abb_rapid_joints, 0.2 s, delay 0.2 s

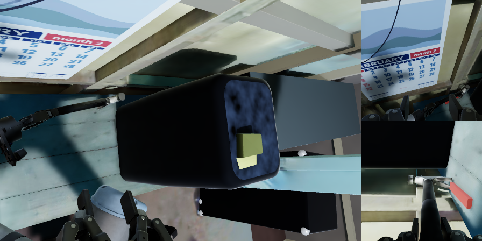R joints -37 -134 -88 -130 30 261, 574 -65 93, 39 -92 -7, -6 5 -100, 32. L joints -86 -63 -74 -85 80 9, 375 52 708, 73 -13 -67, -18 -98 -1, 54. Camera 429 209 1044, 10 -64 -76, -7 -76 64
T_ROB_R: MoveAbsJ [-37.4,-133.9,-88.5,-129.9,29.7,260.8], vmax, fine, tool0;
T_ROB_R: g_MoveTo 31.9;
T_ROB_L: MoveAbsJ [-85.8,-63.4,-74.3,-85.1,79.6,9.4], vmax, fine, tool0;
T_ROB_L: g_MoveTo 54.4;

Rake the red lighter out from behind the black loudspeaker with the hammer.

T_ROB_R: MoveAbsJ [-37.0,-134.4,-87.9,-130.4,30.2,261.0], vmax, fine, tool0;
T_ROB_R: g_MoveTo 0.4;
T_ROB_L: g_MoveTo 54.1;
